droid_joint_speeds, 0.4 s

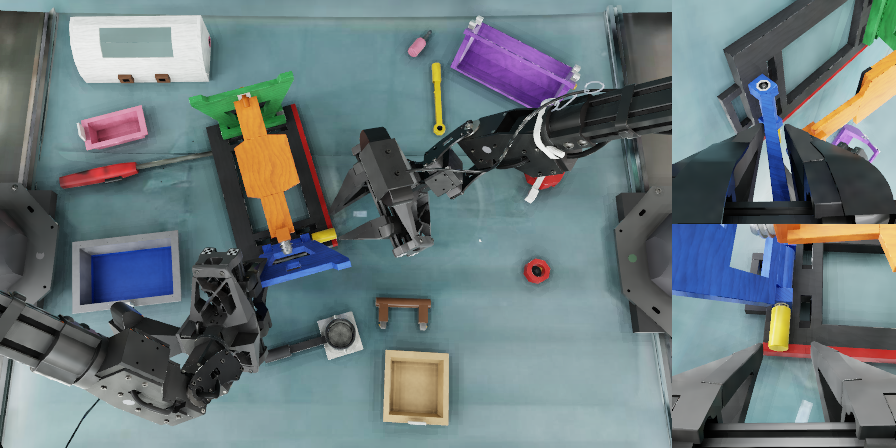R joints -19 20 37 -72 -33 42, 47 -8 41, -29 75 -60, 94 35 -1, 32. L joints -29 18 26 52 68 117, -26 99 68, 72 -22 -65, 69 15 71, 13. Camera -155 2 783, 26 0 -97, 1 -100 0

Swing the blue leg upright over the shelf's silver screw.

[-0.32, -0.06, -0.02, -0.46, -0.43, 0.70, 0.50, 0.00, 0.00, 0.00, 0.00, 0.00, 0.00, 0.81]
